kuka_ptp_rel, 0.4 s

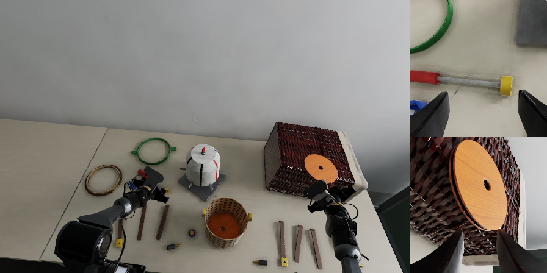R joints -19 61 -33 -5 4 -55, 308 -413 240, 84 -31 -45, 17 -63 76, 29. L joints -9 86 -32 -23 0 41, 337 250 104, 66 -10 -75, -38 -90 -22, 63. Camera -111 36 962, 66 2 -75, 6 -100 3

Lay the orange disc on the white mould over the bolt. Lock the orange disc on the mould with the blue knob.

R: PTP_REL {A1 -5.40, A2 7.93, A3 14.09, A4 -8.51, A5 -34.20, A6 -13.20}
R: GRIP(27.6)
L: PTP_REL {A1 14.30, A2 16.07, A3 7.83, A4 15.23, A5 -32.43, A6 -28.31}
L: GRIP(63.8)
